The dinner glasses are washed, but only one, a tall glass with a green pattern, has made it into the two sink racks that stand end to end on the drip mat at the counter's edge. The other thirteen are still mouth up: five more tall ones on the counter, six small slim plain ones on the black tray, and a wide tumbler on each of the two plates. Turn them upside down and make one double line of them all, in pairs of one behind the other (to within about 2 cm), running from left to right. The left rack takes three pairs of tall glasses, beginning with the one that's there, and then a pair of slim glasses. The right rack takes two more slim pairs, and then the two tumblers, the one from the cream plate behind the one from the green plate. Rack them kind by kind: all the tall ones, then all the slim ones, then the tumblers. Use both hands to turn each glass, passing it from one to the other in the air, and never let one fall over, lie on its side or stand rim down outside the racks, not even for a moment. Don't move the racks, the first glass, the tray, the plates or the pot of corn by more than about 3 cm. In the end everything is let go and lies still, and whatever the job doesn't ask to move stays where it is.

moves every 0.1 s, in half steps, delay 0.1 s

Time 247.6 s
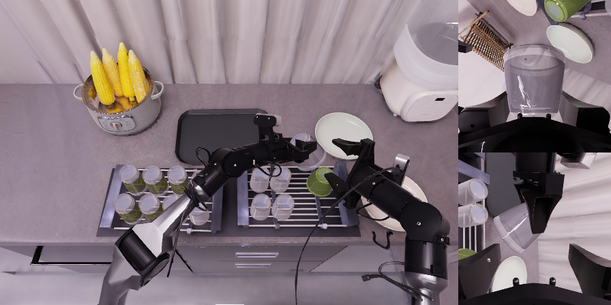C558 R558640331463545581498412548085 L548653348585533541448561560063

R552482512520502447500 L529464477526504503490
R553480514520500447500 L530462476526504503490
R553478514518500445500 L530462476527504501490
R549476516518500445500 L532460477527502501490
R547476518517500444500 L532460477530502501490
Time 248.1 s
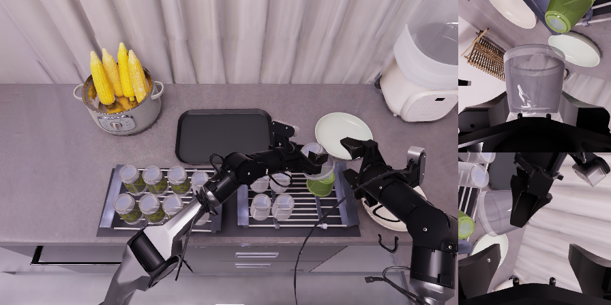C558 R564637330473546585466413537085 L555657342585537538447549569063

R545476518516498446500 L531460474530502501490
R542476518514498444500 L531460474531502500490
R537476515514496444500 L529460474531502500490
R536478513514496444500 L527458473531502500490
R532480508513494443500 L523460475533502501490
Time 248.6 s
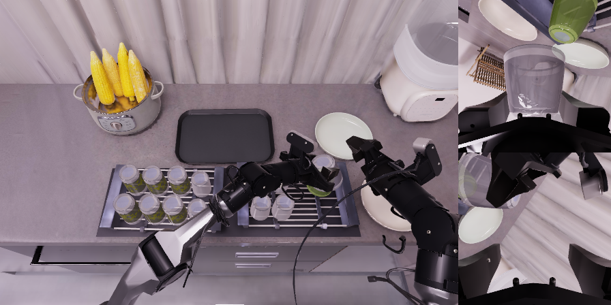C558 R568633330482547586440425528085 L561661336583541538447537577063

R529478503513492443500 L522462476533502501490
R524476496511490445500 L522472476535504505490
R519476492511488445500 L520484478534506509490
R510480490513488446500 L523504478533506514490
R505482491513486449500 L526518480531506515490
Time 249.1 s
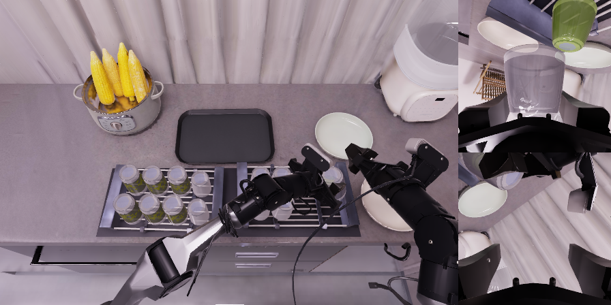C558 R569630324487548587414450515085 L566668330579548538449518584063

R509486502512492460500 L522500489528504507490
R507490508509494466500 L521504494525504505490
R507490511511494468500 L521508496524504502490
R504488508512492466500 L524520499523504503490
R507488513511496473500 L522502502523502498490
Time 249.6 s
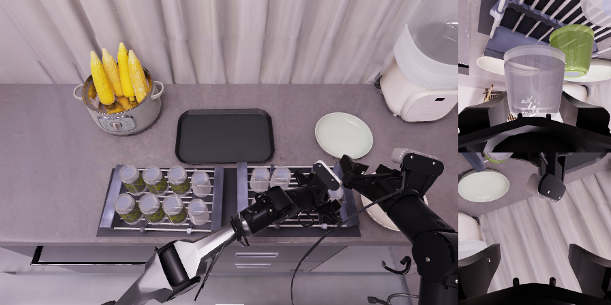C558 R565628319486547587405469502085 L569682326573557537452505588063

R502486510511492468500 L520502501519502492490
R498484506511488465500 L517496501519500487490
R502484510511492468500 L516480503518500481490
R504480514511494473500 L513474503515500484490
R507478516513498477500 L513466503514500486490
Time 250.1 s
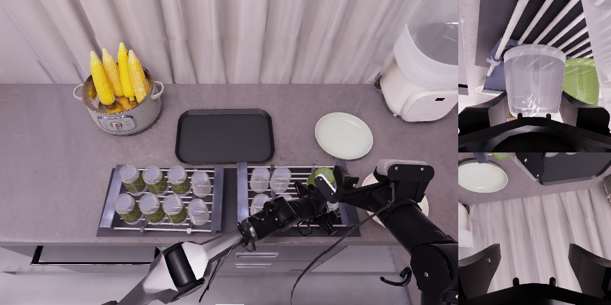C558 R561627315484548586402484491085 L570696325571560537453501588063

R509478518512498479500 L511468499512502489490
R510478519512500482500 L511472499510502490490
R512480523511500483500 L511476499510502490490
R513482526511502486500 L511478496508500491490
R513484526511502486500 L511482496508500491490
